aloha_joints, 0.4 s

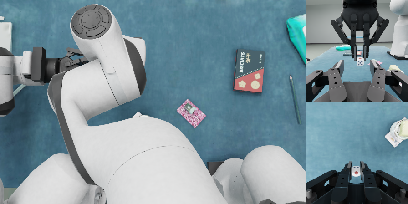R joints -57 -26 106 -136 37 137 69, 333 118 139, 1 -1 -100, -100 3 -1, 16. L joints 48 33 -19 -140 -55 93 123, 342 179 126, -3 -100 0, -100 3 -2, 50. Camera 129 32 868, 16 -2 -99, -2 -100 2
[0.846, 0.579, -0.325, -2.435, -0.953, 1.624, 2.148, 0.59, -0.993, -0.453, 1.852, -2.369, 0.644, 2.385, 1.201, 0.19]

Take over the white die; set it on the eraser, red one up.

[0.899, 0.562, -0.273, -2.362, -0.857, 1.532, 2.085, 0.59, -0.414, -0.400, 1.424, -2.686, 0.700, 2.505, 1.220, 0.00]
